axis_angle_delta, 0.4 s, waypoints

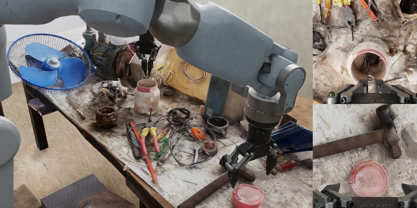R 441 -579 66, 0 0 -100, 97 -25 0, 100. L 535 -67 134, 3 2 -100, -52 86 0, 11. Camera -109 -893 627, 55 66 -51, 77 -64 0

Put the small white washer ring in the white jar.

right position: 0.0 0.0 0.0; rotation: -0.03 0.17 0.98 0.1; gripper: 10.0
left position: -1.1 -0.9 -0.2; rotation: -0.55 0.82 -0.14 2.5; gripper: 0.0
